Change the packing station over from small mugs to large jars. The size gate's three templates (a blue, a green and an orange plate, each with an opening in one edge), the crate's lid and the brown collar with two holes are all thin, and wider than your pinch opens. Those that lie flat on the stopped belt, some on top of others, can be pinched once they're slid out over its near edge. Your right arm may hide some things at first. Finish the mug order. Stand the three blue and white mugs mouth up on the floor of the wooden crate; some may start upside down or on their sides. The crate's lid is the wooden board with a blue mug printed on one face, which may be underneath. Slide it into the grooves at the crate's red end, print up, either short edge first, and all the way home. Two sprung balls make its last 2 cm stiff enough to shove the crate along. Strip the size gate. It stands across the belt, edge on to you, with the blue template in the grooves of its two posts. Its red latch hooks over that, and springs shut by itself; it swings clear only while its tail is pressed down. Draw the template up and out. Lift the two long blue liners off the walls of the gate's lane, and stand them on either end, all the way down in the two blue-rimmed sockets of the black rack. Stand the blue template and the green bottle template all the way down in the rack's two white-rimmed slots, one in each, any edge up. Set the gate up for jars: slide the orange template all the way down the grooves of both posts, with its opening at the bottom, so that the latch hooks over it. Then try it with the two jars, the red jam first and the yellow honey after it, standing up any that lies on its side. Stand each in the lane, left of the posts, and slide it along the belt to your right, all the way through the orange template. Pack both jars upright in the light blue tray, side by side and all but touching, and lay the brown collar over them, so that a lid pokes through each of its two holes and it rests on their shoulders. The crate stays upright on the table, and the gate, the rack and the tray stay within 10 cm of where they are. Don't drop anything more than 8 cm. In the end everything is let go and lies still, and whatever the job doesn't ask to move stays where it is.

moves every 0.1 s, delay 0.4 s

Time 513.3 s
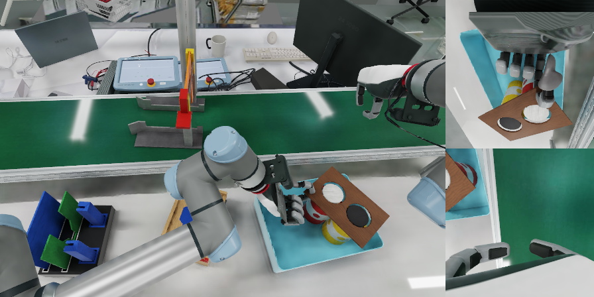C556 R602626371500600501493499600022 L570665326599500515501600494003

L501508499
L500507500
L500507500
L500506500
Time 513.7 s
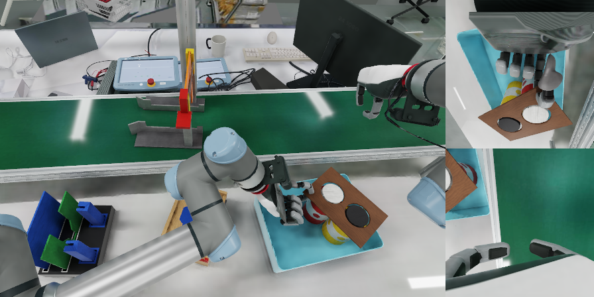C556 R602626371500600501493499600022 L570666326599499515502600494003

L500506500
L500506500
L500506500
L500506500
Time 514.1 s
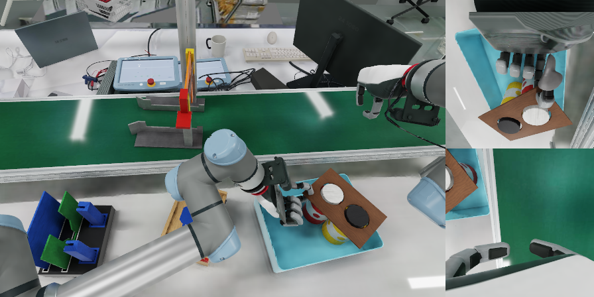C556 R602626371500600501493499600022 L570667326599499515502600494003

L500506500
L500506499
L500506499
L500506499
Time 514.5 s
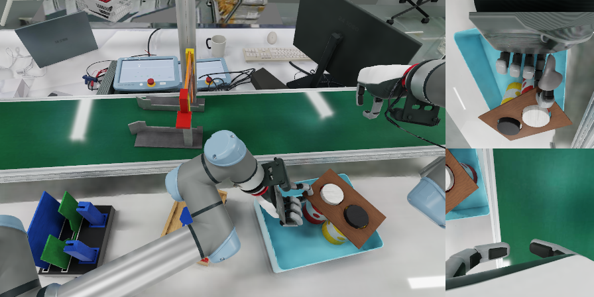C556 R602626371500600501493499600022 L570668326599499515502600494003

L500506500
L499506500
L499506500
L499505500
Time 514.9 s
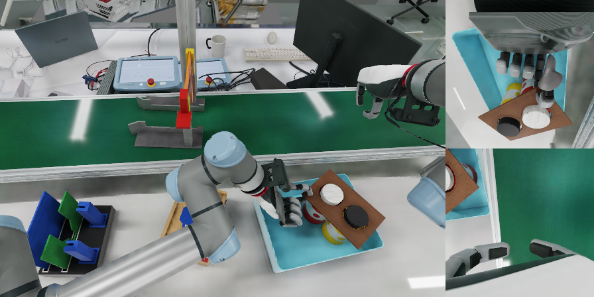C556 R602626371500600501493499600022 L570669326599499515502600494003

L499504500
L499503500
L499503500
L499503500
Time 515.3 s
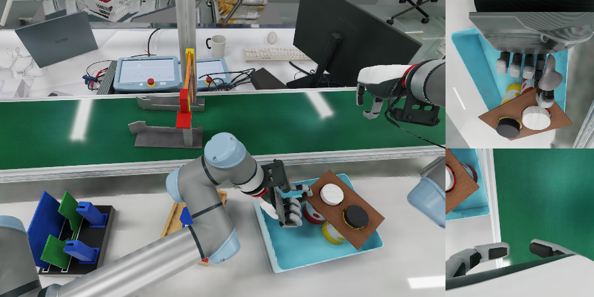C556 R602626371500600501493499600022 L570670326599499515502600494003

L500502499
L500502499
hold
hold
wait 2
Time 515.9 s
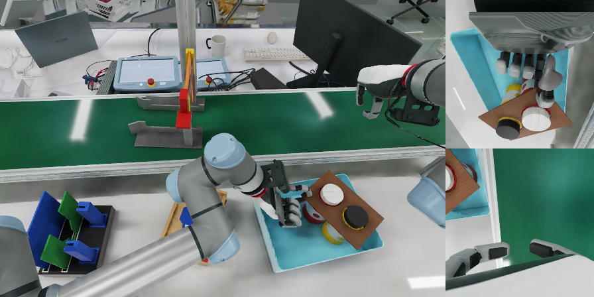C556 R602626371500600501493499600022 L570670326599499515502600494003

hold
L500500501500500500523
L500500501500500500523
L500500500500500500516
L500499500500500500506
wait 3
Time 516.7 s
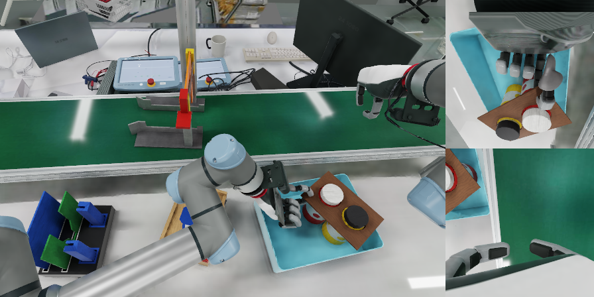C556 R602626371500600501493499600022 L570671326599500515502600493015

L498498498500500503500
L496498496499501506500
L491499492498501511500
L488499489497502515500
L487498487497502518500
L485498485497502520500
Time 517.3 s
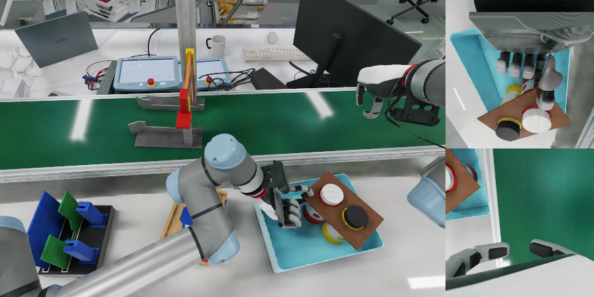C556 R602626371500600501493499600022 L570671326599500515501600493016

L486498486497502518500
L488498487498502516500
L489493489498502511500
L490487491498502507500
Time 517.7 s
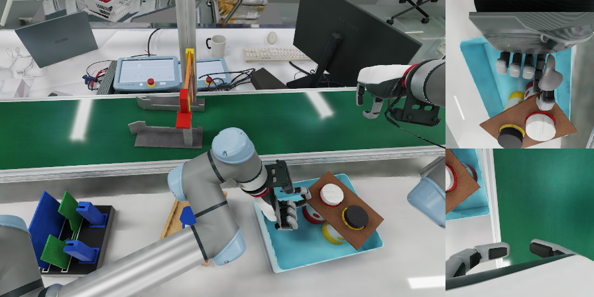C556 R602626371500600501493499600022 L567672323598514514487599491016

L490483493499501504500
L490480494
L490478496499501502500
L489477496
